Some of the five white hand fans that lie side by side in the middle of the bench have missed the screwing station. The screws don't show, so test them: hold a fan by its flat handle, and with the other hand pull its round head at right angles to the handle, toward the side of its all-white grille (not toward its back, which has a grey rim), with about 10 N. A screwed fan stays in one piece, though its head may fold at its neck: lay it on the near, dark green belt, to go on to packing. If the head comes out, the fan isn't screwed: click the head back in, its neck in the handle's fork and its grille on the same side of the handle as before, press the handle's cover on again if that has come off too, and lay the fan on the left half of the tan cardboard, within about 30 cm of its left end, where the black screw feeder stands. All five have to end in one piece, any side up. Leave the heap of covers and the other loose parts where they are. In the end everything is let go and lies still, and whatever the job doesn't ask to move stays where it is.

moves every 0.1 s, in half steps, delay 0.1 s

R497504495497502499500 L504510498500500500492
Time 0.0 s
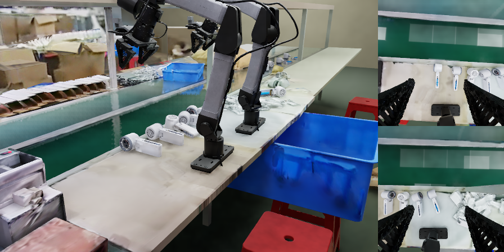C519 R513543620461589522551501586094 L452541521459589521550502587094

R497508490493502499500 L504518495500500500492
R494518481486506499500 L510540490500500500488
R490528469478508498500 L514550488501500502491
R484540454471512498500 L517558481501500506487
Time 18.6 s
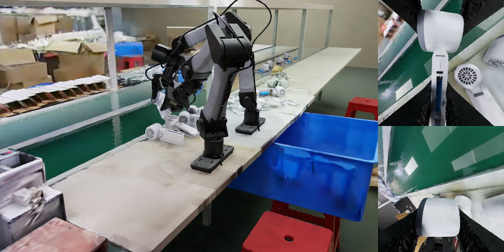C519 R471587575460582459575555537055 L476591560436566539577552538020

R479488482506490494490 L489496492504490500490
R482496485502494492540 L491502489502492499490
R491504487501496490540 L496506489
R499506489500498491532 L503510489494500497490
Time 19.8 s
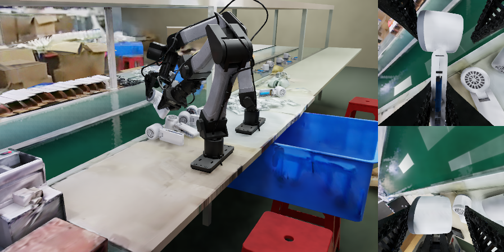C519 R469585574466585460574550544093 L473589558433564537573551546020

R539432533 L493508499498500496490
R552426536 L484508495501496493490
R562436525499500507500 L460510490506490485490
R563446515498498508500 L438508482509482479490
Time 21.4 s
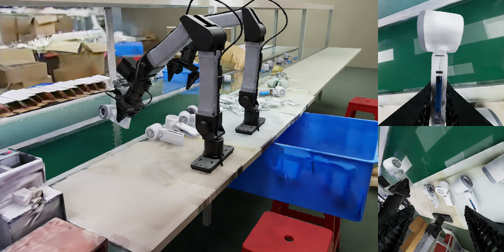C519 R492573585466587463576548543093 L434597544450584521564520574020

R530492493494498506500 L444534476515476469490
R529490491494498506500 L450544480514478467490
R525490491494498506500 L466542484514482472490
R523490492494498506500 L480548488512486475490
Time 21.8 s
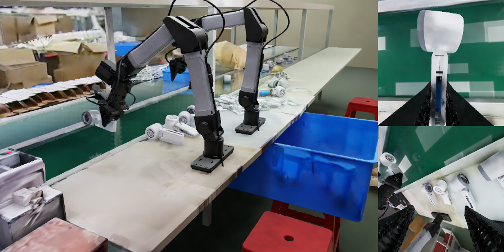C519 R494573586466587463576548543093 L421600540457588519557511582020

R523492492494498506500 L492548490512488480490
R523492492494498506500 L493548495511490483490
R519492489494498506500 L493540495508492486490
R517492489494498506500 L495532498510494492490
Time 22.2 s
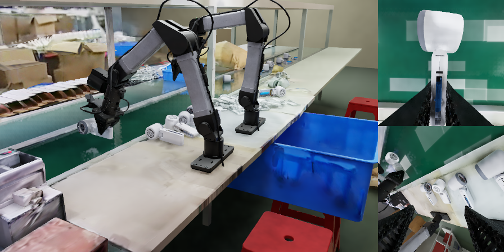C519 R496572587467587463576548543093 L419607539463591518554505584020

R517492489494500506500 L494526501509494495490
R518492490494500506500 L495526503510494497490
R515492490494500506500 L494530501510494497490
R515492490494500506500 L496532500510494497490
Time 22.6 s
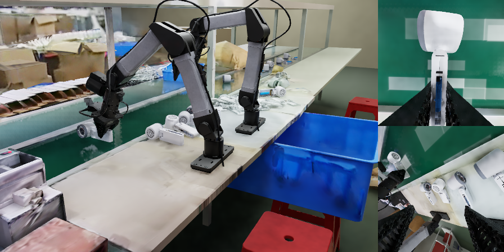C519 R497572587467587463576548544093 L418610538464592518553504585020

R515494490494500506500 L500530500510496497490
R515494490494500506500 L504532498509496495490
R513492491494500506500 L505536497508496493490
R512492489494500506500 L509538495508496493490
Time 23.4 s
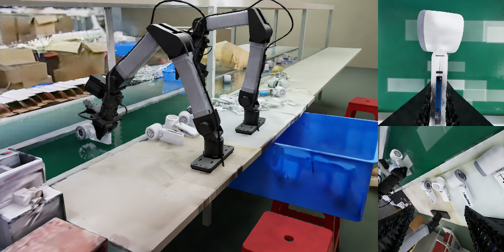C519 R499571586465585461575550542093 L417612539463591519553504585020

L511526494507496492490
L511524494505496493490
L510516497504496495490
L504506503
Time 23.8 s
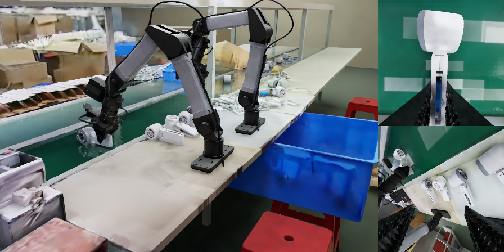C519 R499571585465585460575551542093 L418614538465592520552501586020

hold
hold
L502502499500500500536
L502502499498500501536
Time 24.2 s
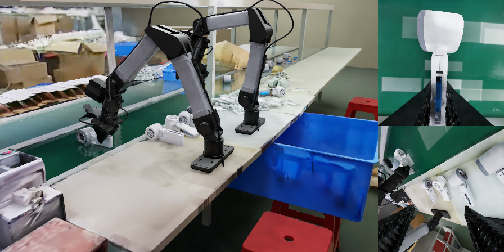C519 R499571585465584460575551542093 L418615539465591521551499586023

L502502499497502499528
L505502497
L505502497
L505502497
L505502497
L505490497
L505478497
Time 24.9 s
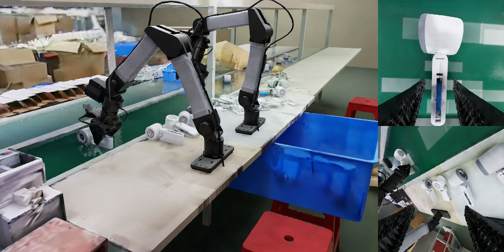C519 R499571585465584460575551542093 L417615539465591521551499586055

L504450498
L500418500
L507384501
L522360502502500508500
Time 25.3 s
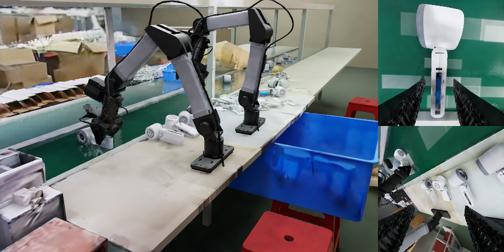C519 R499571585465584460575551542093 L419613538469593520551499586055

L553362501503502510500
L576376497502502508500
L595414498
L611454494
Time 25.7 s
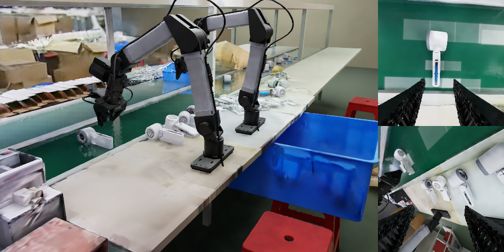C519 R499571585465584460575551542093 L425594538464591522552500585055

L608480489495498496500
L602488487
L596484488
L592484488497498504500
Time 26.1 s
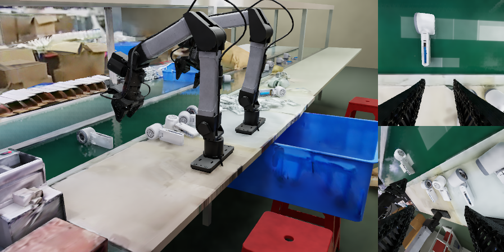C519 R499571585465584460575551542093 L442592538467592522554499584055

L591486487
L591490487
L593494486
L593494486497496504500
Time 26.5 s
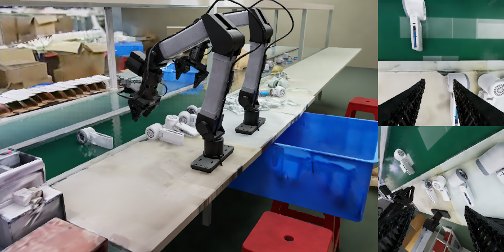C519 R499571585465584460575551542093 L456592538467592523556499583055

L589496483497494504500
L582498482497494504500
L558498482497492504500
L548500480496492502500
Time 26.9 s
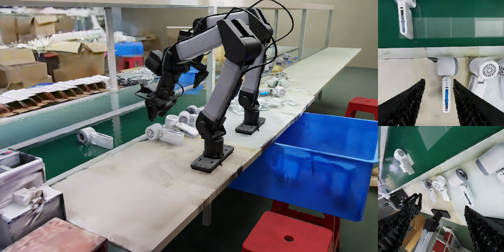C519 R499571585465584460575551542093 L470592538467591524557499582055

L541500480496492502500
L540500482497492504500
L536498482497492504500
L529496482497492504500
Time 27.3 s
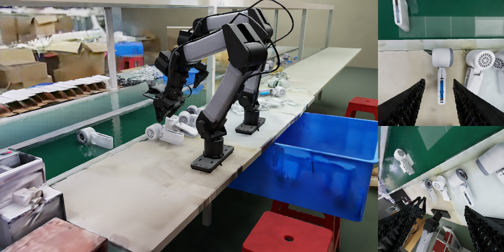C519 R499571585465584460575551542093 L477592537467591524557499582055

L520498482497492504500
L518498483497494504500
L519498485497494504500
L521498484497496504500
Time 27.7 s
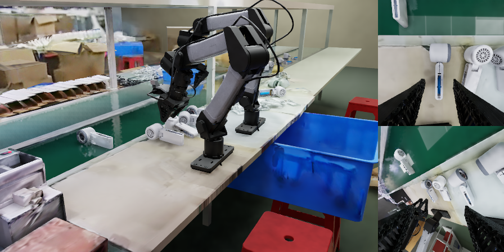C519 R499571585465584460575551542093 L480592537467591523556499583055

L519498485497496504500
L514498483497494504500
L507498484498494505500
L503498485498494505500
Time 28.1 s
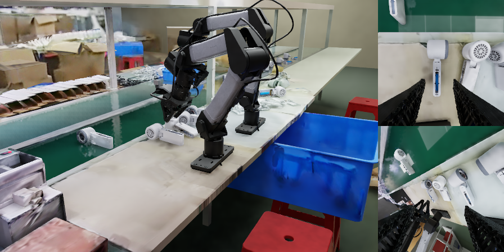C519 R499571585465584460575551542093 L483592537467592523556499583055

L501496486498496505500
L501496486498496505500
L502496487
L500498488
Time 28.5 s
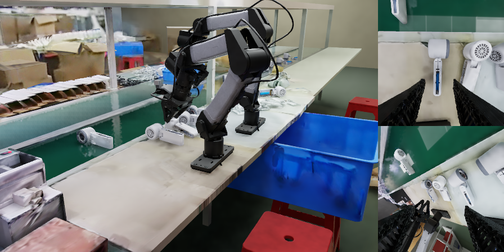C519 R499571585465584460575551542093 L483592536466591523555500583055

L501500493
L500500496
hold
hold
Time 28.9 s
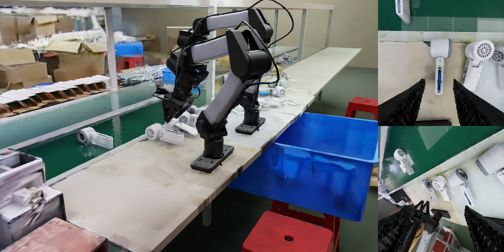C519 R499571585465585460575551542093 L483592535464591521554501584055

hold
hold
L501512502
L501526502
L501548502
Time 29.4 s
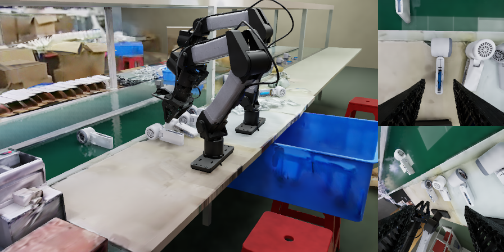C519 R499571585465585460575551542093 L484593534465591520554502584055

L494552510
L488546516507502505500
L483522523510502506500
L482516526511502508500
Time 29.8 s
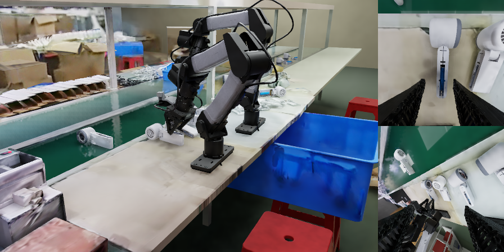C519 R499571585465585460575551542093 L486603531467593518554503584055

L484518525510502506500
L487524518507502505500
L486522517506502503500
L487516518506502503500
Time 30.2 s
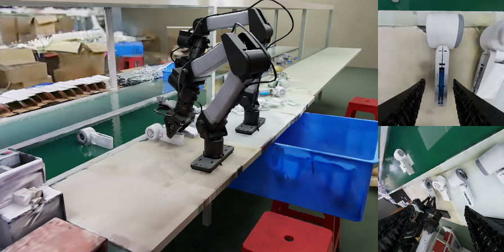C519 R499571585465585460575551542093 L485607532466592519554503584055

L487512518506502503500
L487512518506502503500
L489514517506502503500
L488514516505502504500
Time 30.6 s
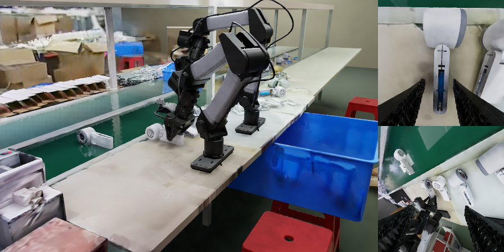C519 R499571585465585460575551542093 L485609533466592519554502584055

L490508515505502504500
L488502516505502504500
L487498514505502504500
L489498513505502504500
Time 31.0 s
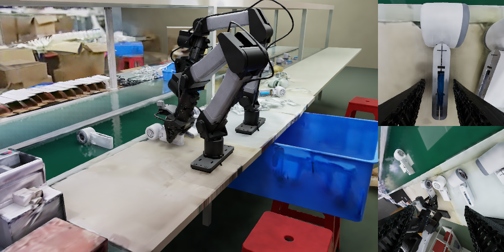C519 R499571585465585460575551542093 L485611533466592520554502584055

L491500512
L491500512
L491500509
L494500506
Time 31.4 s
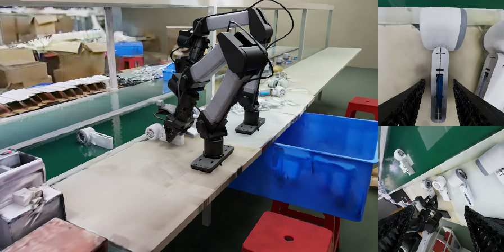C519 R499571585465585460575551542093 L484611534465591521554501584055

L497498504
hold
hold
hold
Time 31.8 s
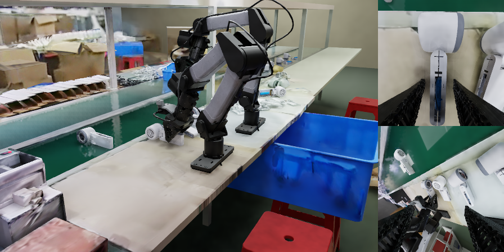C519 R499571585465585460575551542093 L484610535464591522555501583055

L502500499499500498460
L502500499499500498460
L500500500499500498464
L500500500499500498480
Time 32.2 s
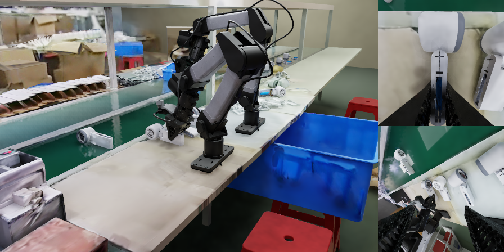C519 R499571585465585460575551542093 L484610535464591522555502583020

L502500499499500498481
L502500499499500498481
L500488500
L502474499
L500446500500502500490
L497422504
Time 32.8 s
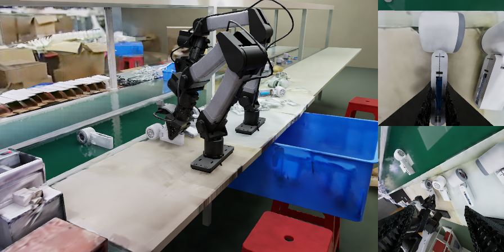C519 R499571585465585460575551542093 L484610534465591521556502583020

L492404518501508511490
L487402526501512518490
L485428531496520525490
L481446536493526533490
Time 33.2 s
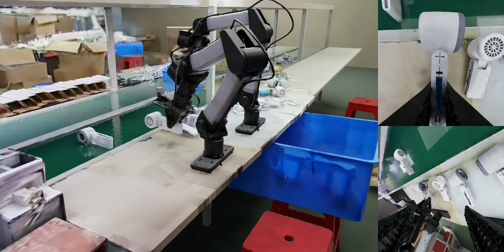C519 R499571585465585460575551542093 L483599537463590522559504581020

R497500499 L475462541492530539490
R495500498 L464462552493532545490
R476502493 L456458565497532549490
R458504489 L451454573501532552490
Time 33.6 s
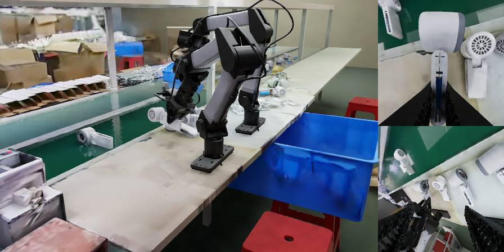C519 R499571585465585460575551542093 L483597542455587522571519568020

R430506481 L454454571503530551490
R411508483 L456456565505528547490
R405504486 L463460557505524543490
R413502491501508502500 L469468547506520536490
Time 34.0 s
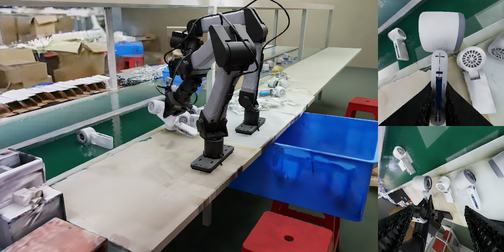C519 R492573581467585459575550544093 L478594550444578528576535555020

R425500493501508502500 L477472540505516529490
R435500497501506502500 L478472535507512526490
R443502497 L482472533508510523490
R451502497 L486476528509506520490
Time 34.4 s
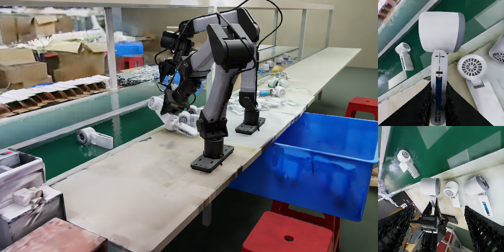C519 R483574579466585459575550543093 L476593554439573532577544547020

R458502498 L488478525509504516490
R461500499 L489478522509504516490
R463500500 L488478520509504513490
R462502498 L488478520509504513490
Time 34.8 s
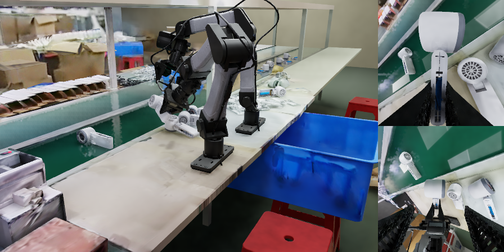C519 R479574578466585460575550542093 L475592556437570534577548543020

R462502498 L489480522509502513490
R465502499 L490480519509502513490
R470502500 L491482516510500510490
R476502502 L493480516510498510490
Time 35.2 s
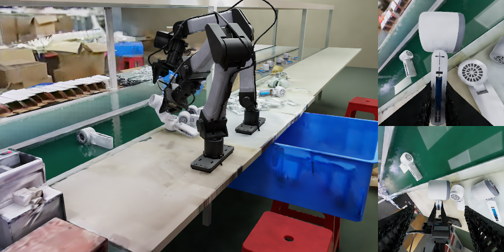C519 R477574577466585460576550542093 L475592557437569535576550541020

R479502503 L493480516512498509490
R479502503 L493480513511498508490
R479502503 L493480513511498508490
R482502501 L495482512510498506490
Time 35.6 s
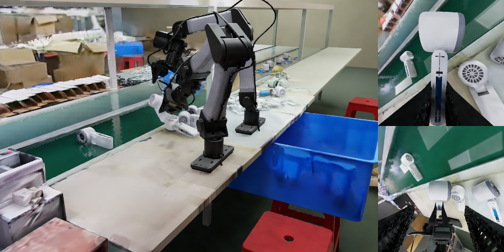C519 R475574578466585460576550542093 L475592557436568535576550541020

R489500501 L496484509507498505490
R496498500 L498490505506498503490
L498494501
L500496500
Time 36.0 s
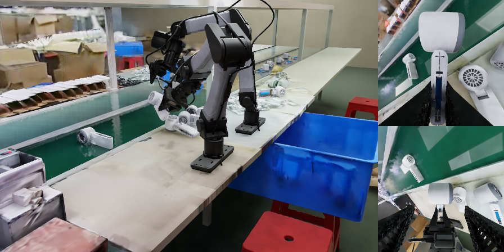C519 R474574578465585460575551542093 L474590559434565537574551543020

L500496500
L500496500
L500496500
hold
hold
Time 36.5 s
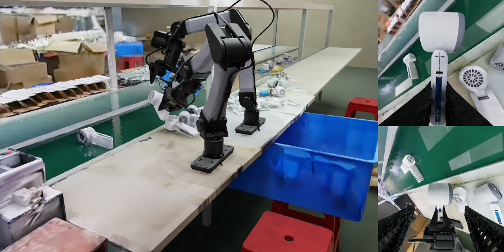C519 R474574578465585460575551542093 L474590559433565537574551544020

hold
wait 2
R496510497
R492518493
R484534488501498502493
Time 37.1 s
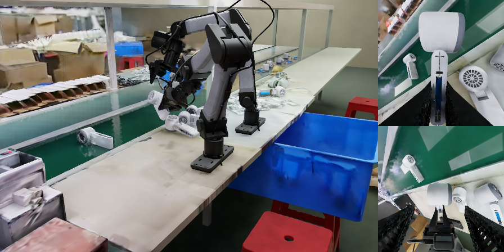C519 R473574578465585460575551542093 L474590559433565537574551544020

R482544485501498502493
R485550485
R493542492
R494536494499500498491
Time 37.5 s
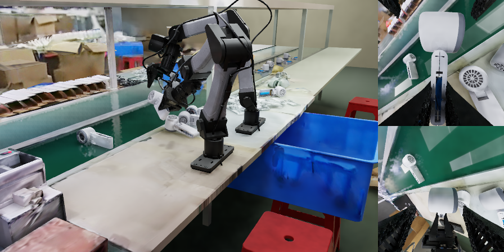C519 R470578575464584460574552544087 L474590559433565537574551544020

R497534495499500498491
R498536492501500497495
R501538490
R502536492
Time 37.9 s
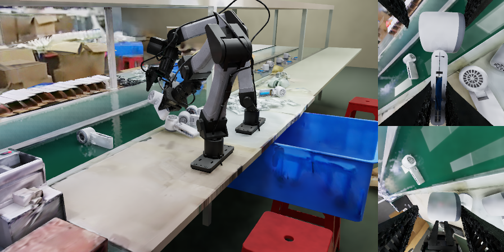C519 R468581574463584461573552544078 L474590559433565537574551544020

R503534494
R503534494
R504532495
R507526496
